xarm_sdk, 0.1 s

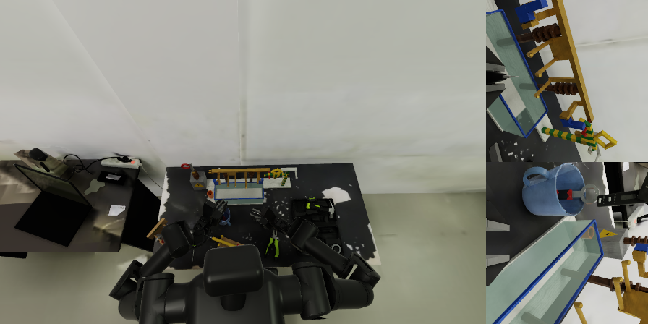R 356 -106 115, 53 65 -55, 80 -60 6, 26. L 382 46 234, 72 -50 -47, -56 -83 1, 13. Camera 44 -28 1300, 46 -3 -89, -6 -100 0
right.set_servo_cartesian([355.9, -106.0, 115.4, 173.3, -56.4, 59.0])
right.set_gripper_position(206)
left.set_servo_cartesian([382.2, 46.4, 233.7, 178.4, -61.7, -32.8])
left.set_gripper_position(102)

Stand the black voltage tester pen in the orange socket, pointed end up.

right.set_servo_cartesian([359.9, -112.5, 113.4, 172.6, -47.0, 60.5])
left.set_servo_cartesian([417.7, 93.6, 232.2, 180.0, -61.9, -31.6])
left.set_gripper_position(0)
